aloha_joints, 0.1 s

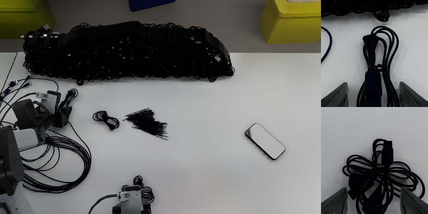R joints 84 124 86 -41 44 74, 160 109 45, 71 6 -70, 10 -99 2, 60. L joints 20 126 64 25 28 19, 515 415 13, 82 -20 -53, -23 -97 1, 57. Camera 25 27 850, 51 1 -86, 1 -100 0
[0.351, 2.196, 1.116, 0.430, 0.489, 0.336, 0.58, 1.470, 2.166, 1.493, -0.713, 0.772, 1.283, 0.61]

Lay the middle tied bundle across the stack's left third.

[0.351, 2.196, 1.116, 0.430, 0.489, 0.336, 0.53, 1.470, 2.166, 1.493, -0.713, 0.772, 1.283, 0.56]
